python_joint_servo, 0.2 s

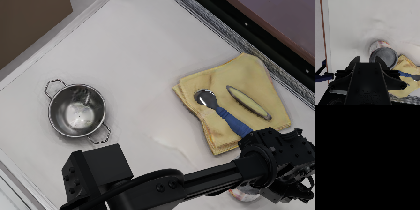R joints -23 26 6 3 56 147, 343 -144 78, 2 -2 -100, -14 99 -2, 31. Camera 96 -135 790, 30 27 -92, 67 -74 0
arm.servo_j([-0.397, 0.454, 0.098, 0.050, 0.984, 2.569])
arm.gripper.move(0.031)

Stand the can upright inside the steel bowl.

arm.servo_j([-0.382, 0.464, 0.104, 0.056, 0.976, 2.572])
arm.gripper.move(0.032)
